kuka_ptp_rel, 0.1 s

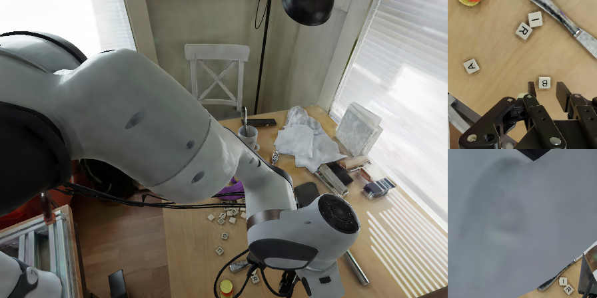R joints -18 39 -8 -106 10 142 32, 572 -267 62, -2 2 -100, 89 46 -1, 33. Camera 325 -344 723, 37 61 -70, 86 -51 1

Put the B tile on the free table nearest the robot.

PTP_REL {A1 0.06, A2 0.42, A3 -0.12, A4 0.29, A5 0.13, A6 0.35, A7 0.82}
GRIP(32.6)
